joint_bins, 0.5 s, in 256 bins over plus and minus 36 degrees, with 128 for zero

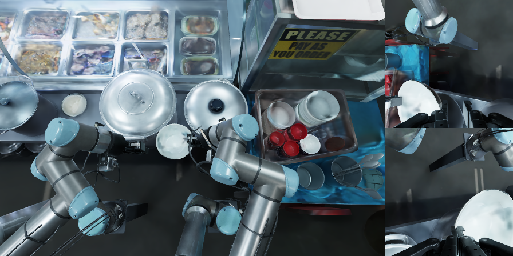R joints 69 -120 102 -64 -62 -17, 303 -137 422, 5 48 -87, 9 87 48, 3. L joints 40 -120 106 -101 -109 -54, 270 51 455, 0 -52 -86, 0 86 -52, 26. Camera 112 -132 1242, 30 -1 -95, -1 -100 0

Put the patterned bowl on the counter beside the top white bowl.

128 128 128 129 128 128 1 128 128 128 128 128 128 77
